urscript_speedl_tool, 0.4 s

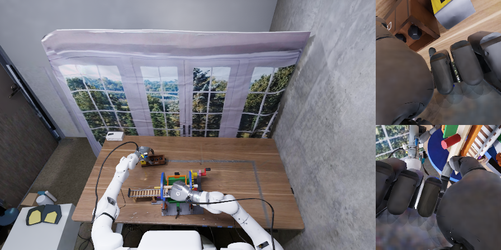R -84 1061 520, -13 69 72, 86 43 -26, 0, tips -62 -159 218, -63 -163 221, -35 -148 128, -15 -150 123, 1 -156 117. L -292 1241 861, 13 99 1, -13 0 99, 81, tips -69 125 221, -69 220 221, -27 155 120, -5 155 118, 13 161 109. Camera 1312, -1 71 70, 100 1 0

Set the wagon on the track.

speedl(in_tool([-0.001, 0.000, -0.002, 0.00, 0.00, 0.00]), a=5) # right
rq_move(255) # right
set_thumb([0.000, 0.000, 0.000]) # right
set_index([0.000, 0.000, 0.000]) # right
set_middle([0.000, 0.000, 0.000]) # right
set_ring([0.000, 0.000, 0.000]) # right
set_little([0.000, 0.000, 0.000]) # right
speedl(in_tool([0.000, 0.000, 0.015, 0.02, 0.00, -0.01]), a=5) # left
rq_move(151) # left
set_thumb([0.014, 0.035, 0.002]) # left
set_index([0.014, -0.035, 0.004]) # left
set_middle([0.000, 0.000, 0.000]) # left
set_ring([0.000, 0.000, 0.000]) # left
set_little([0.000, 0.000, 0.000]) # left
